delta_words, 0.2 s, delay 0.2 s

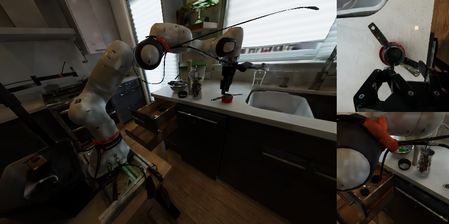R 347 301 693, -2 100 0, -70 -1 -71, 55. Camera 384, -7 50 86, 99 13 0

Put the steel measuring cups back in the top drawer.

R left 22 up 4 away 3 cw 18 tipright 1 open 23
